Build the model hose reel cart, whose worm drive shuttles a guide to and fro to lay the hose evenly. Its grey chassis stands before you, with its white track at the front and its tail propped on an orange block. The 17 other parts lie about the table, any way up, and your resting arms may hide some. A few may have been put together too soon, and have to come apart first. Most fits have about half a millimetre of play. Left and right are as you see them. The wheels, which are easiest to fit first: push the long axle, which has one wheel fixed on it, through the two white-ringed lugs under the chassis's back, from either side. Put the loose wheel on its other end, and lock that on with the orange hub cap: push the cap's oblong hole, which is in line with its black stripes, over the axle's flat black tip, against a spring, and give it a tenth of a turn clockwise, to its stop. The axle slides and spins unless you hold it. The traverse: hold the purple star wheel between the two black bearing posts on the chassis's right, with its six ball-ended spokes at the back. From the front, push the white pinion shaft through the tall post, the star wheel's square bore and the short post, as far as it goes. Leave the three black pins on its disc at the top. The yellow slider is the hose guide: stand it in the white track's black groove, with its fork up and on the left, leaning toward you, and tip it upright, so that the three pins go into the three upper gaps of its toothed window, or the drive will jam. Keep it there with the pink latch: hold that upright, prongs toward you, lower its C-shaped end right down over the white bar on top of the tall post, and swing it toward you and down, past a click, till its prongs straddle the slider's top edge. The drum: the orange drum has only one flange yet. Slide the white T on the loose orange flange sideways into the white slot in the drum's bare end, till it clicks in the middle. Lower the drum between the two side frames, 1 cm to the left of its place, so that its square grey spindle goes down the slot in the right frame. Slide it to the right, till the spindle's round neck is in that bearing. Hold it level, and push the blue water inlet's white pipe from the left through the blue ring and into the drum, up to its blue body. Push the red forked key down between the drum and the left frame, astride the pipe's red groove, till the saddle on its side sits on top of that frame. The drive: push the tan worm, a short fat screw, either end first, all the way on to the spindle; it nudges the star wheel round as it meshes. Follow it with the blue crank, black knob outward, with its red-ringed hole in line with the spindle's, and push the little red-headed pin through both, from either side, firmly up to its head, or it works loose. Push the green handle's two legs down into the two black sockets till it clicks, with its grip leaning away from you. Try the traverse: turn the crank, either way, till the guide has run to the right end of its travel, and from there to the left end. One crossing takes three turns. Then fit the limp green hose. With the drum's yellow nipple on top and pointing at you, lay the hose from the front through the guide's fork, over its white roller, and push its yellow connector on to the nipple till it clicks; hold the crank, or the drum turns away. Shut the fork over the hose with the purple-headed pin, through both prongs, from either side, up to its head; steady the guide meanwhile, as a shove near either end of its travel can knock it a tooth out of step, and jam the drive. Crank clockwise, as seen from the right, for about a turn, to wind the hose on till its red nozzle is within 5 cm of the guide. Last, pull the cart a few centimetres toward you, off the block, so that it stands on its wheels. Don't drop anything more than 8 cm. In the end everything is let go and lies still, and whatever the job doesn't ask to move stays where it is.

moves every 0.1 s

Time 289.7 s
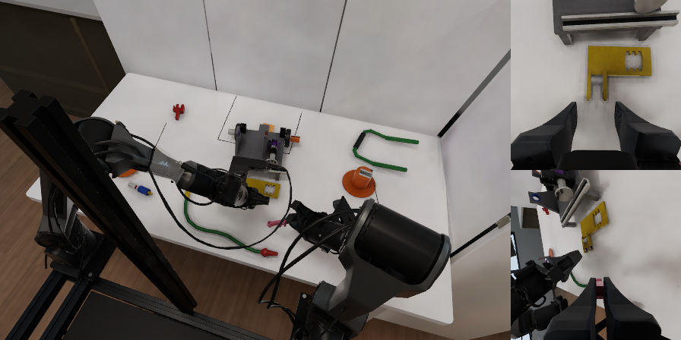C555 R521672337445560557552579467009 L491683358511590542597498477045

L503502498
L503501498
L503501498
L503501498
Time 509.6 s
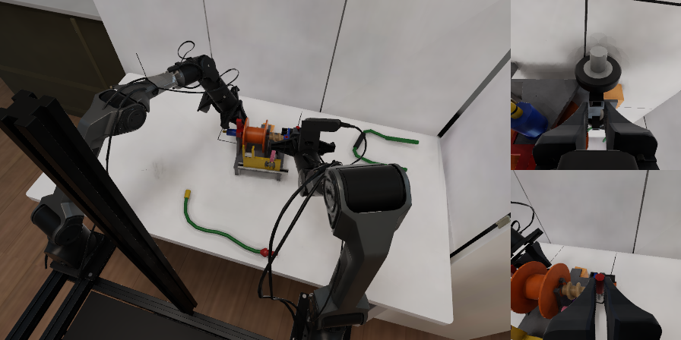C555 R528652395495532595600509503010 L492675421550586492516499599018

R489499512509496494490 L500505499
R490499510508496495490 L500505500
R492499508507497495490 L501505500
R492499508506497496490 L501505499
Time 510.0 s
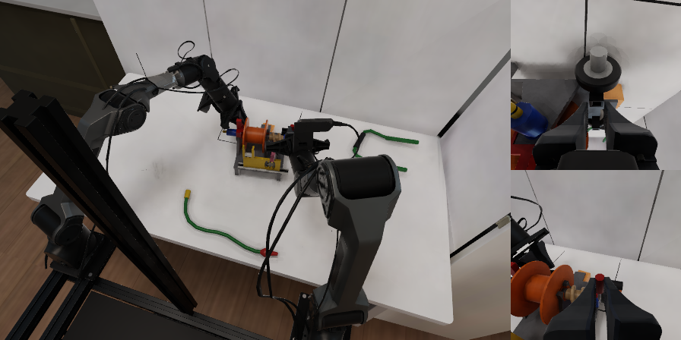C555 R525653398492527596600504507010 L492675421550586492516499599018

R493499508506497496490 L501504499
R493499508506497496490 L501504499
R494498506505498497490 L501505499
R496497504504499497490 L500505500
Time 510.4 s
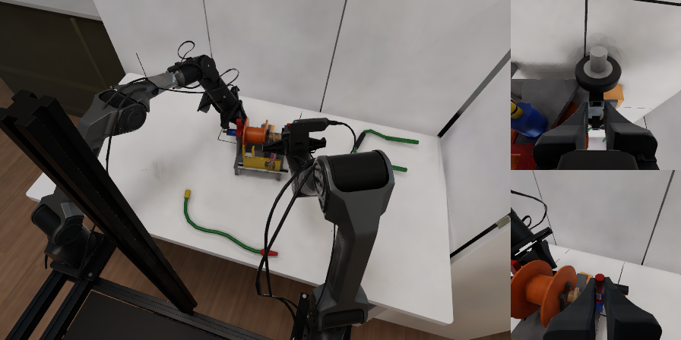C555 R523654399490524596600501510010 L492675421550586492516499599018

R499496502504499498490 L501505499
R500496502504500499490 L501505499
R501497502503500499490 L501505499
R500498502 L501505499
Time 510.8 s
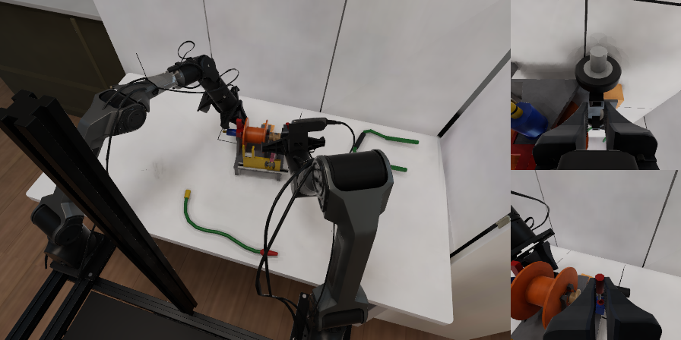C555 R523653400489523597599500511010 L492675421550586492516499599018

R501499501 L501504499
R501498501 L501505499
L501505499
L500505500
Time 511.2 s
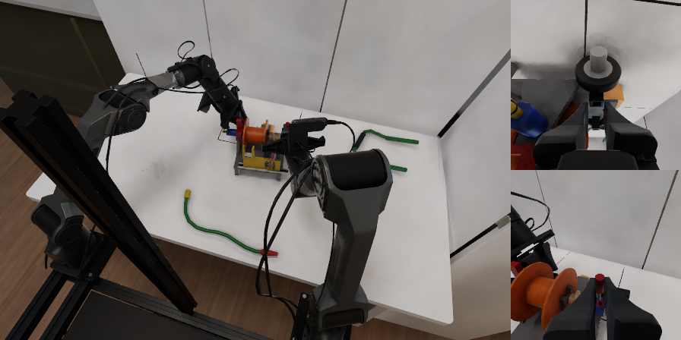C555 R523653400490522597599499511010 L492675421550586492516499599018

L501505499
L501505499
R501502502497500501490 L501505500
R503503503495500502490 L501505499
R504506504492500502490 L501504499
R505507503490501503490 L501505499
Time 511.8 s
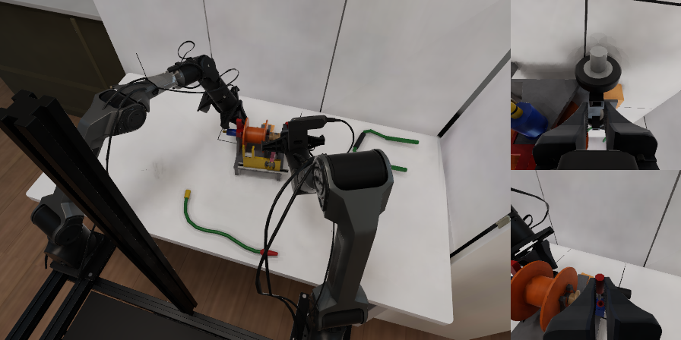C555 R523654401489525596599500512010 L492675421550586492516499599018

R504504502493501503490 L501505499
R503501500496501502490 L501505499
R503499500 L501504499
R503498500 L501504499
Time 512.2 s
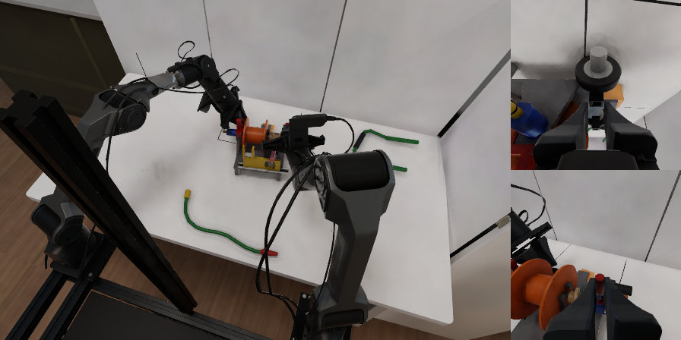C555 R523655401488530595599502511010 L492675421550586492516499599018

R503501499 L501504499
R503504499 L501505499
R503504499 L501505499
R503507499 L501504499
R502510499 L501504499
R502509498 L500505499
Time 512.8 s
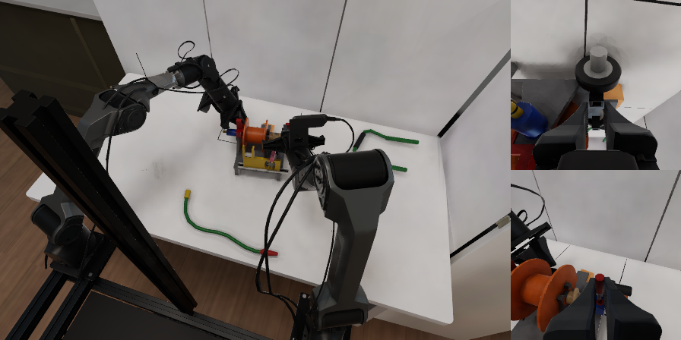C555 R523656402489529595599502511010 L492675421550586492516499599018

R502510498 L501505499
R502513497 L501505500
R502514497 L500505499
R502516496496500500490 L501504499
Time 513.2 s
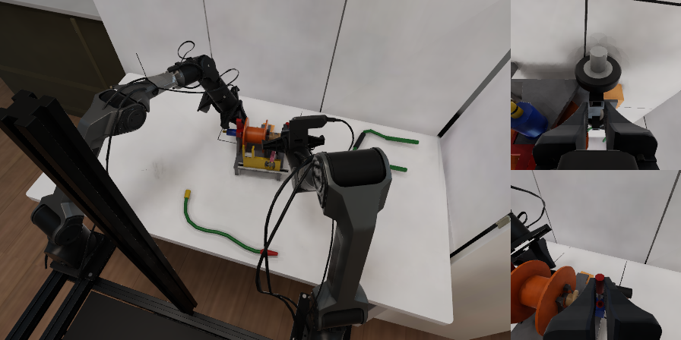C555 R523656402489527596599502511010 L492675421550586492516499599018

R502519495496500500490 L501505499
R502519495495500500490 L501505499
R502522494495501500490 L501505499
R502525494494501500490 L500504500
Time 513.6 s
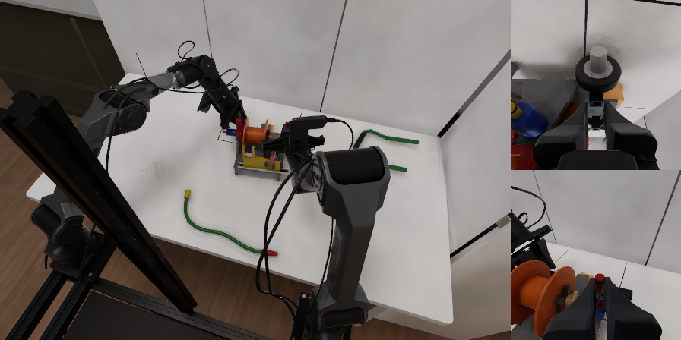C555 R523656403488525596599502512010 L492675421550586492516499599018

R502525493494501500490 L501505499
R500500500500500500490 L501505499
L501505499
L501505499
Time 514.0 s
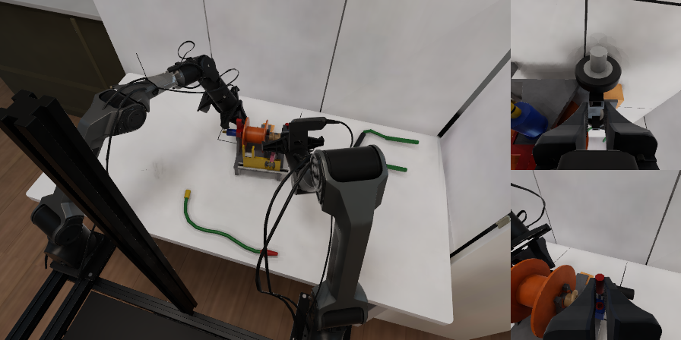C555 R523657403488525596599502512010 L492675421550586492516499599018

L501504499
L501505500
L501505499
L500504499
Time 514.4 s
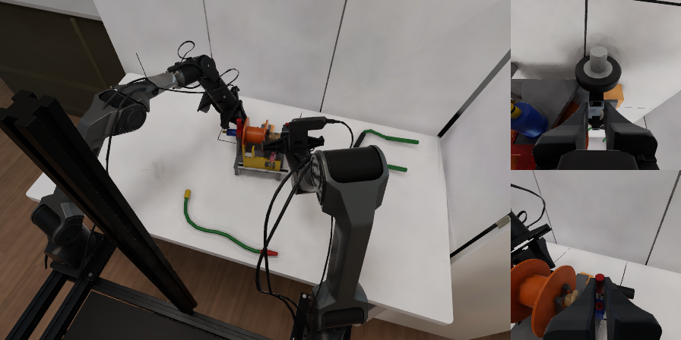C555 R523657403488525596599502512010 L492675421550586492516499599018

L500504500
L501505499
L501505499
R502495497497501500490 L501505499
R504489495494501501490 L501505499
R504494495494501501490 L501505499
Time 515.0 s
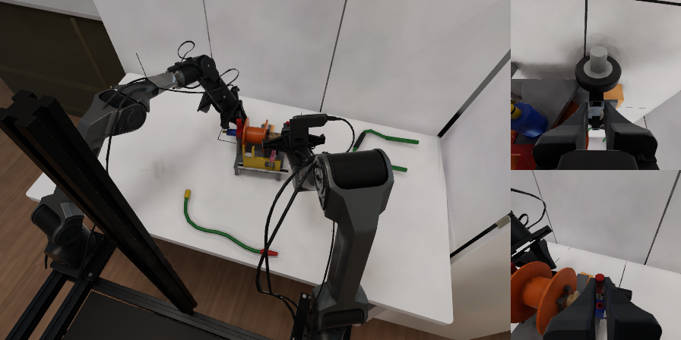C555 R523654402489528595599502511010 L492675421550586492516499599018

R504502496495501501490 L500505499
R503505499 L500505499
R503503500 L501505499
R503502500 L501505499
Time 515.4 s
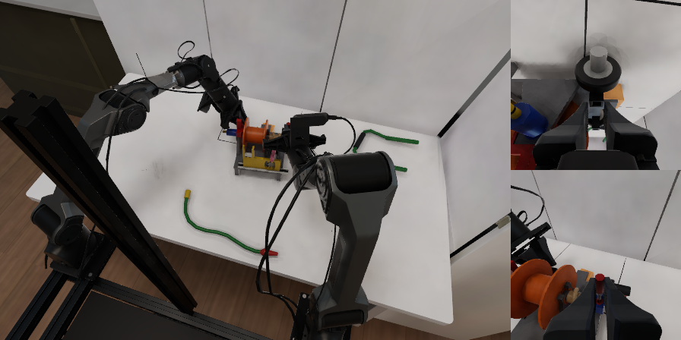C555 R524655401489531594599503511010 L492675421550586492516499599018

R502501500 L500505499
R502501500 L500505499
R502501500 L501505500
R502501500 L501505499
L500504499
L500504499
L501505500
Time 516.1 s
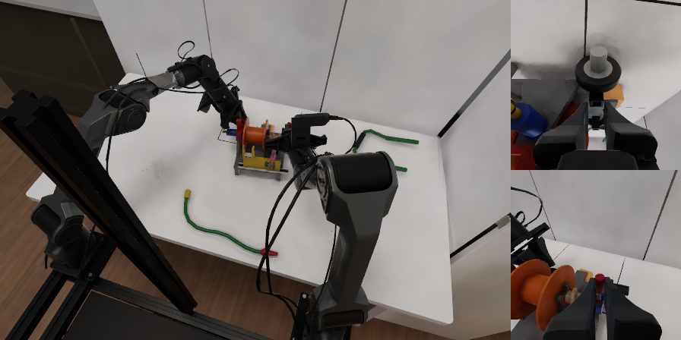C555 R524655401489531594599503510010 L492675421550586492516499599018

L500505500
R497500500498500500490 L501504499
R495499501496500499490 L501504499
R495499501497500499490 L500505499
R496497501 L500505500
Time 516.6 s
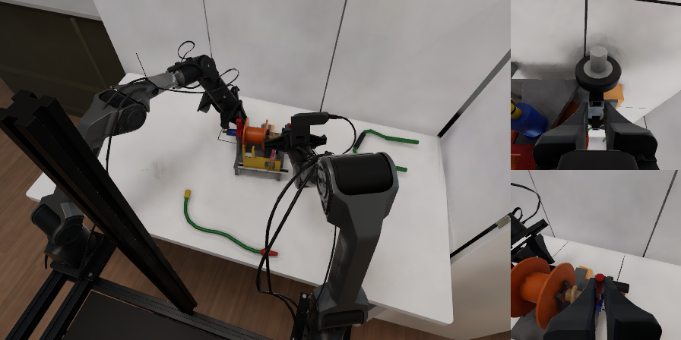C555 R524655401490535593599503510010 L492675421550586492516499599018

R497500500 L500505499
R497503500 L501504499
R497503500 L501505499
R497505500 L501505499
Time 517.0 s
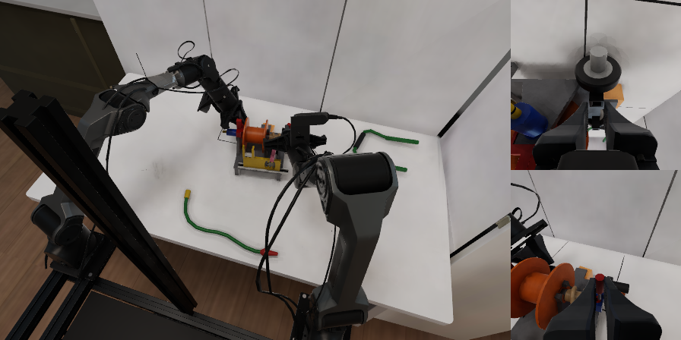C555 R524655401490534593600503509010 L492675421550586492516499599018

R497508499 L501505499
R497508499 L500505499
R497510498 L501504499
R496513497 L500505500
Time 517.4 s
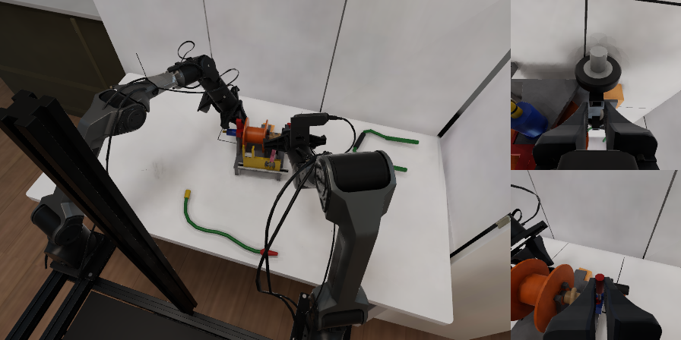C555 R524656402490532594600503509010 L492675421550586492516499599018

R497514497 L500505499
R497516496 L501505499
R497519496496499500490 L501505499
R497519495496499500490 L500504499
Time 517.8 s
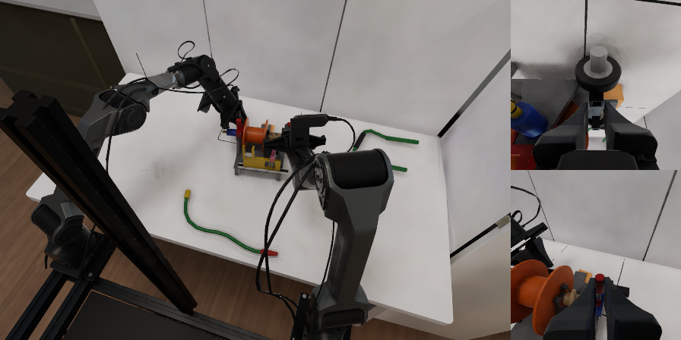C555 R524656402490530595600503509010 L492675421550586492516499599018

R496521494495499500490 L500505499
R496524494495499499490 L501505499
R496525493494499499490 L501505499
R497524493494499499490 L500505500
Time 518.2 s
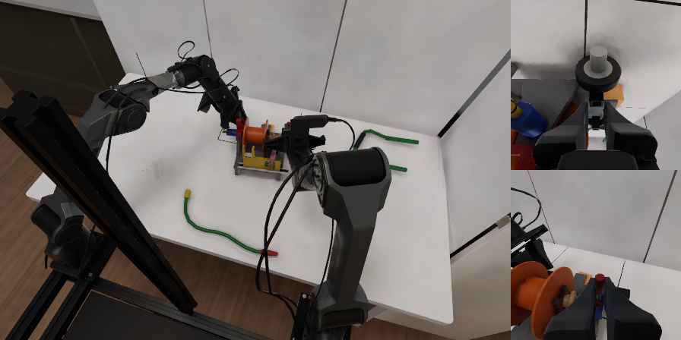C555 R524656403490528596600503509010 L492675421550586492516499599018

R497524492493499499490 L501504500
R497524492492499499490 L501505499
R496524492492499499490 L501504499
R496524492492499499490 L500504499
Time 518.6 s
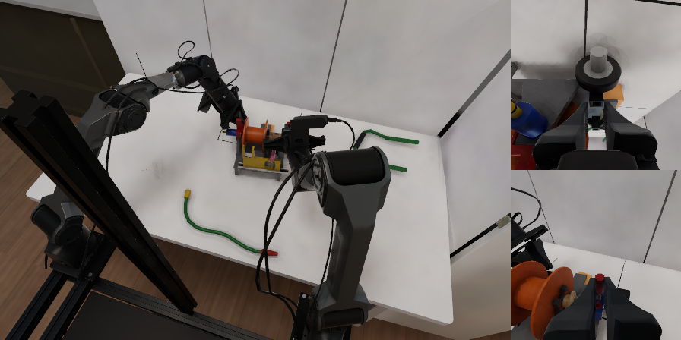C555 R524656403490527596600503509010 L492675421550586492516499599018

R497523492493499499490 L500505499
R497521492493499499490 L500505499
R497520493493499499490 L501504499
R497520493493499499490 L501505499
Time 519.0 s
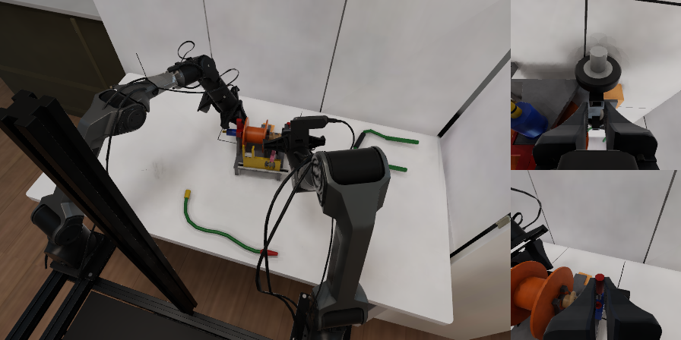C555 R524656403490527596600503509010 L492675421550586492516499599018

R497520493493499499490 L500505499
R498502494493499499490 L501505499
R498484495493499499490 L501505499
R498489495493499499490 L500505499
R498495498497499499490 L500505499
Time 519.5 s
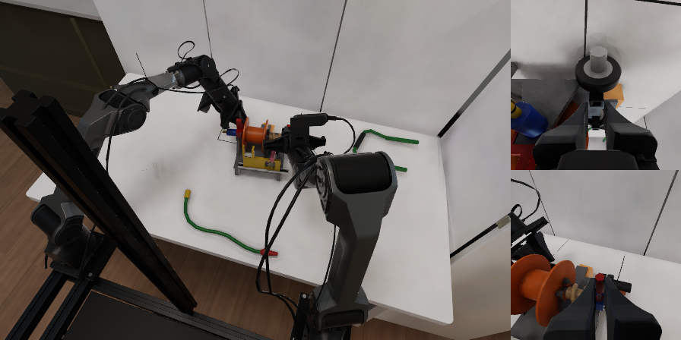C555 R524657401490535593599503510010 L492675421550586492516499599018

R498493502 L501505499
R499493502 L500505500
R499493502 L500504499
R498492502 L501504499
R498492502 L501505499
R499492502 L500505499
R499493502 L500505499
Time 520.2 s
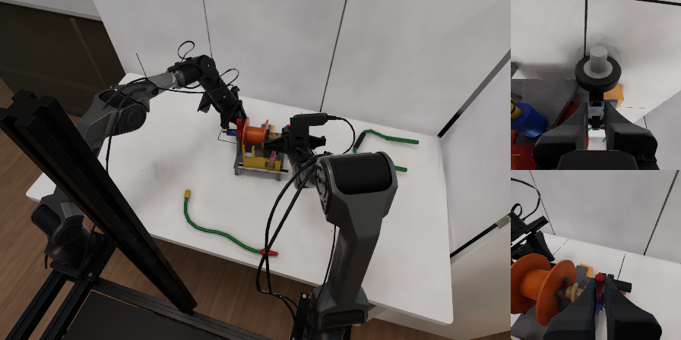C555 R524657401490536593599503510010 L492675421550586492516499599018

R499493502 L501505499
R499493502 L501505499
R499494502 L500505499
R499494502 L500505499
R499495502 L501505499
R499495502 L501505499
R500496502 L500505499
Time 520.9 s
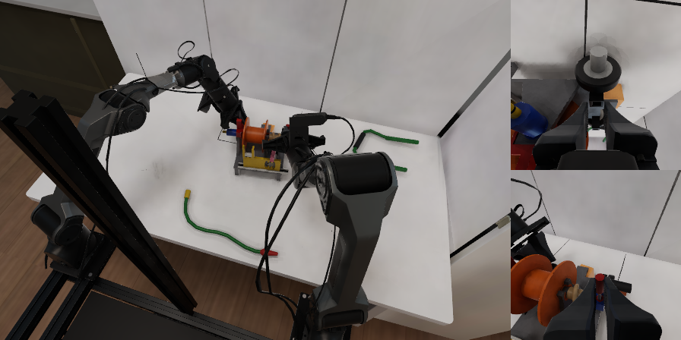C555 R523656401489535593599502511010 L492675421550586492516499599018

R500496501 L500505499
R501497501 L501505499
R501498501 L500505500
L501505499
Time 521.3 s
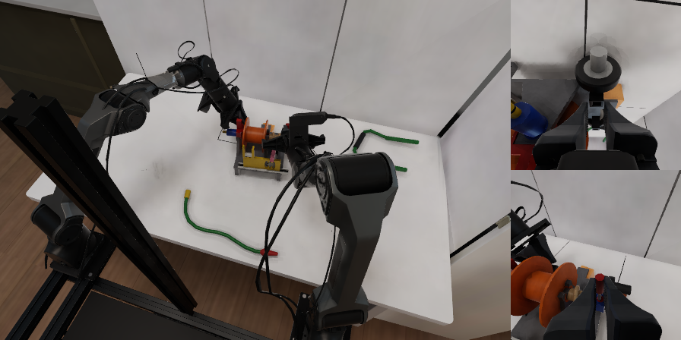C555 R523655401489535593599502511010 L492675421550586492516499599018

L501505499
L500505499
L500505499
L501505499
R502500502497501501490 L500505499
R504499504494502502490 L500505500
R505499504493502503490 L501505499
R505502501494502503490 L500505499
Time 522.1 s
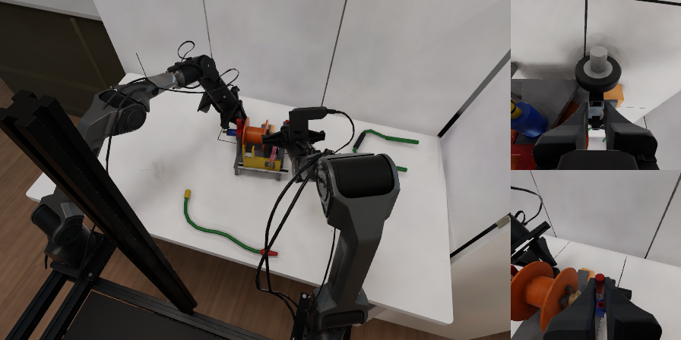C555 R523654403489537592599504510010 L492675421550586492516499599018

R505504499495502502490 L500504500
R504504498497501501490 L501505499
R503504499 L501505499
R503506499 L500505499
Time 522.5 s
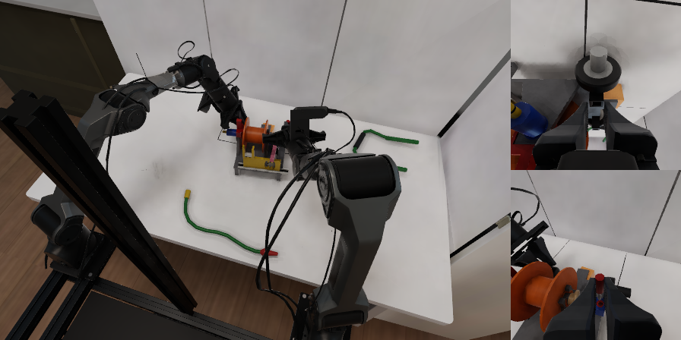C555 R523654403489538592599505509010 L492675421550586492516499599018

R502509498 L500505499
R502509498 L501505499
R501511498 L501505499
R500514497 L500504499
R501514497 L500505499
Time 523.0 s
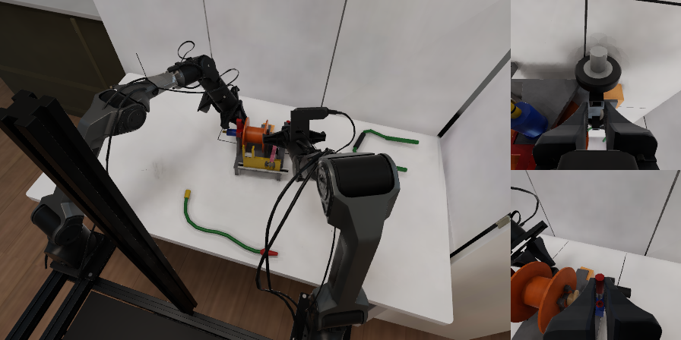C555 R523654403489538592599505509010 L492675421550586492516499599018

R500515496 L501505499
R500515496 L500505499
R500514496 L500505500
R499516496 L501505499
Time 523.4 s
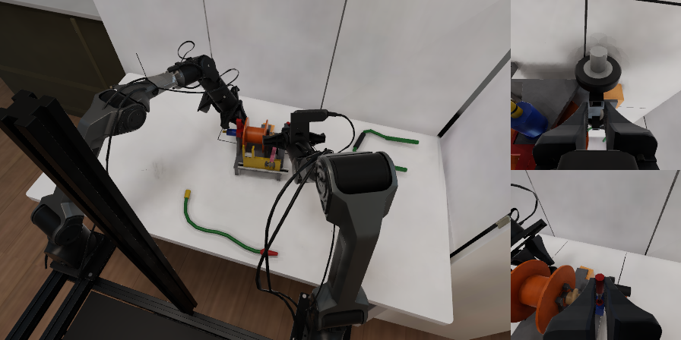C555 R524656403490537592599505509010 L492675421550586492516499599018

R499518495497500500490 L501504499
R500518494496500500490 L500505499
R500521493495500500490 L500505499
R499524493495500500490 L500504500
